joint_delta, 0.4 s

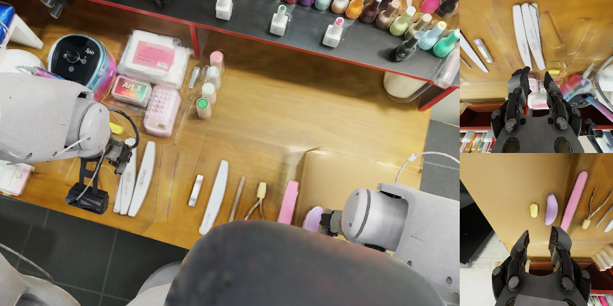R joints 55 -72 -62 -127 -90 -34 -13, 283 -151 114, 0 0 -100, -4 100 -1, 40. L joints 113 70 -80 -127 110 -3 19, 279 330 126, 0 0 -100, -3 100 0, 25. Camera 169 43 931, 23 8 -97, 31 -95 0

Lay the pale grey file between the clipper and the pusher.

R606592345461352566416501 L500500500500500500500501
